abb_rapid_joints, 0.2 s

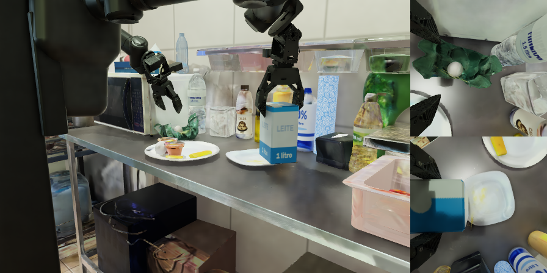R joints -95 -77 94 -115 -43 69 46, 420 -384 171, 12 13 -98, 80 -60 2, 82. L joints -112 48 -132 -121 144 3 58, 457 176 119, 41 5 -91, 1 -100 -5, 94. Camera -396 -883 327, 69 69 -22, 71 -71 0
T_ROB_R: MoveAbsJ [-95.0,-77.2,94.2,-115.1,-42.5,68.7,45.8], vmax, fine, tool0;
T_ROB_R: g_MoveTo 81.6;
T_ROB_L: MoveAbsJ [-111.6,47.5,-131.7,-120.7,144.0,3.5,57.6], vmax, fine, tool0;
T_ROB_L: g_MoveTo 94.4;

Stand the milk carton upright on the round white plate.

T_ROB_R: MoveAbsJ [-94.3,-74.3,91.6,-118.0,-48.9,73.0,40.1], vmax, fine, tool0;
T_ROB_R: g_MoveTo 75.8;
T_ROB_L: g_MoveTo 94.2;
